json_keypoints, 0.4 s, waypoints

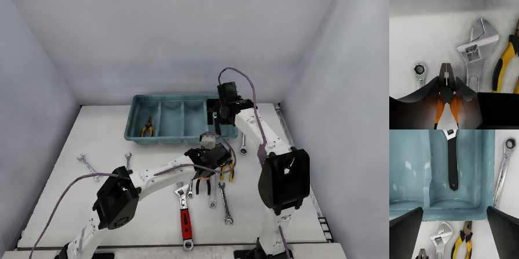R 497 -201 165, 68 -1 -73, 0 -100 0, 92. L 338 -115 47, 65 -3 -76, -7 -100 -2, 24. Camera -52 -66 799, 62 -2 -79, -2 -100 0
{"right": {"points": [415.7, -200.5, 252.7, 497.4, -145.0, 164.4, 497.1, -257.2, 164.9]}, "left": {"points": [259.7, -110.6, 138.3, 336.1, -136.7, 46.8, 339.2, -92.5, 47.5]}}

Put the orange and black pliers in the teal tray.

{"right": {"points": [407.0, -201.9, 251.2, 487.8, -146.3, 162.1, 486.6, -258.9, 161.8]}, "left": {"points": [285.4, -86.1, 196.8, 364.0, -105.9, 107.7, 365.5, -86.0, 106.8]}}
